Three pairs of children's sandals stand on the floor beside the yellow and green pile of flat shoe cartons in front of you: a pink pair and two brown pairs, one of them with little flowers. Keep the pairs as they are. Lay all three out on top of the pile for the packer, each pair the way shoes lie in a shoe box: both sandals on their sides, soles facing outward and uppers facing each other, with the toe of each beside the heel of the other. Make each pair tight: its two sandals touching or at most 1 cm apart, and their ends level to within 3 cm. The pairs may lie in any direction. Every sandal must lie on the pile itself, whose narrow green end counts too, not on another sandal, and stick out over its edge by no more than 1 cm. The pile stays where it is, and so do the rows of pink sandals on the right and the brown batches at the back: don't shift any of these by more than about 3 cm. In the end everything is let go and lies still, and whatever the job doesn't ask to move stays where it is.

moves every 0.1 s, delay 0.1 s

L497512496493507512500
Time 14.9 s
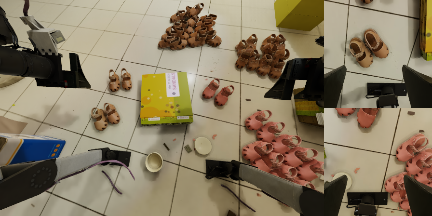C569 R596578292507586550600498490087 L418578310503587549599502490087

L494523493486514523500
L495535492480523532500
L493539495477527536500
L493540497475529536500
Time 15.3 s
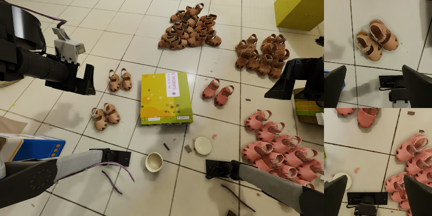C569 R596578292507586550600498490087 L420586308493593537594518472087

L493537498476529535500
L495535501477530533500
L496534504478530532500
L496536506478530531500
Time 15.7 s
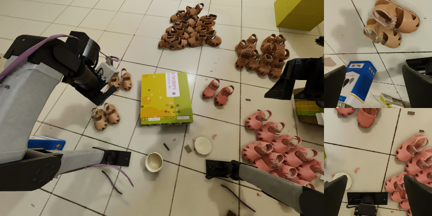C569 R596578292507586550600498490087 L421600306471594517570534437087

L497537507477531531500
L496542507477529529500
L495547508478528526500
L490550508483519519500
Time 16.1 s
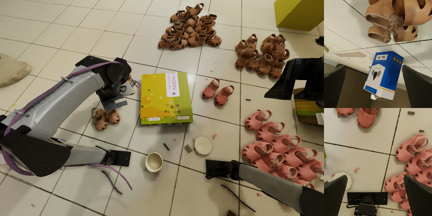C569 R596578292507586550600498490087 L422615307448585507537530412087

L486549507488511512500
L485532506494504507500
L485518504497501505500
L490509502499499502500
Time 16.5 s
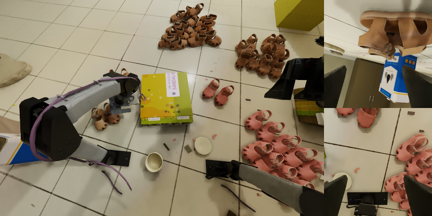C569 R596578292507586550600498490087 L420631309440580505523523405087

L495507500498499499500
L498506499
L498505499
L498505499
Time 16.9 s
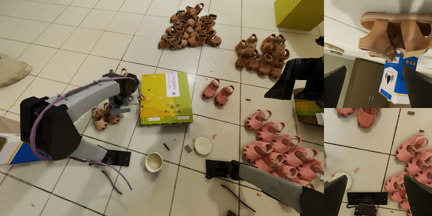C569 R596578292507586550600498490087 L419631309440580505523523405087

L498505499
L498505499
L498505499
L498504499
L499503499
hold
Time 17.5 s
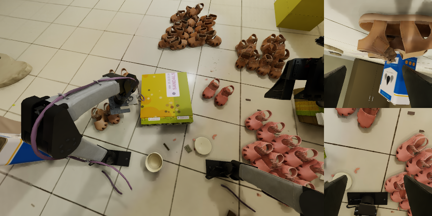C569 R596578292507586550600498490087 L419632309441580503524522405087

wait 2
L495507500498500499500
L489513499496500498500
L484517497495500499500
L483518497495500499500
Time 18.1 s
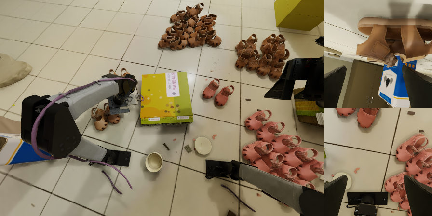C569 R596578292507586550600498490087 L416635309442581502525520405087

L486515497497500500500
L488512497
L491509496
L491508495499498500500
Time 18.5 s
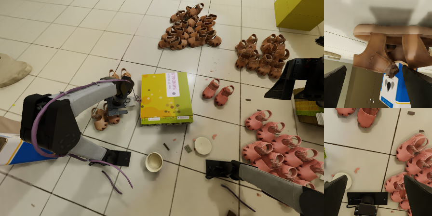C569 R596578292507586550600498490087 L413639309442581500524517405087

L493508494499497500500
L496508493498497499500
L498508492498498499494
L498508493498498499494
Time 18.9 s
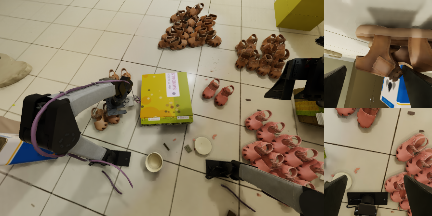C569 R596578292507586550600498490087 L411640309441581501524519405086

L499507493498498499488
L499506494498498499488
L500506495499498499488
L500505497499498499488
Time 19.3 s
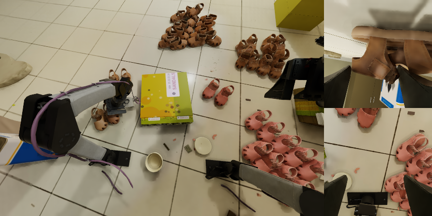C569 R596578292507586550600498490087 L410641308441581500524517405070

L500504498500498499488
L500504498500498499488
L509480500503497496488
L519455502506497493488
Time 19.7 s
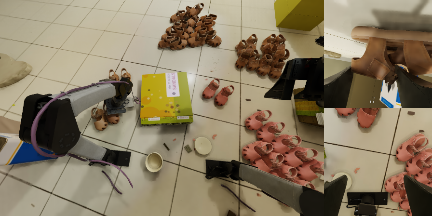C569 R596578292507586550600498490087 L410641308441581499524517404063

L538438512508501483494
L554429526513506475494
L569430525510511466494
L575436516504516461504
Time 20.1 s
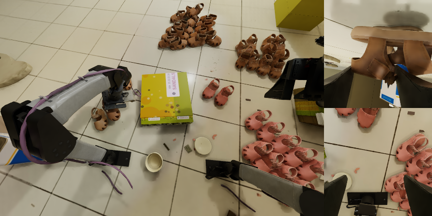C569 R596578292507586550600498490087 L420624310454589500526514404063

L582449518501520458500
L588458522500523456500
L591462524501526455500
L592464523501529455500
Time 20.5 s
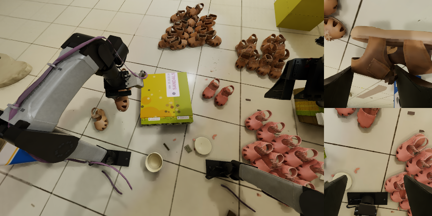C569 R596578292507586550600498490087 L442607318492599508513509401063

L591462522504531456500
L591460522506533456500
L589472520505535458500
L588484518503536459500
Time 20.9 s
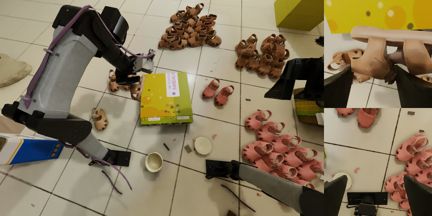C569 R596578292507586550600498490087 L466598328535593508490512401063

L585494525506535461500
L582495532511533462500
L565520532507524473500
L548543527501516483500
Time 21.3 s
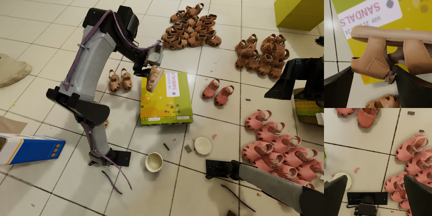C569 R596578292507586550600498490087 L488602341565576497467524409063

L533548517498509491500
L524542511498506494500
L519523499497504495500
L517511493498504495500
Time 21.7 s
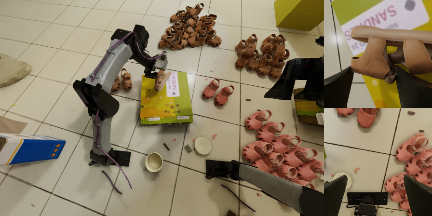C569 R596578292507586550600498490087 L495620350569572492462526411063

L510502494498503495500
L504495497498501496500
L504489498499501495500
L507489497500501495500
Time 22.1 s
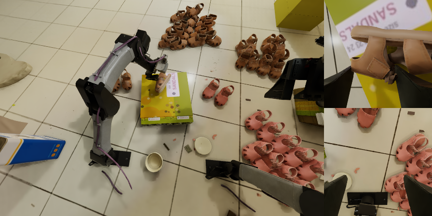C569 R596578292507586550600498490087 L496624350569572490462525411063

L508489498500501495500
L507489497500501496500
L507489497500501496500
L507489497500501496500
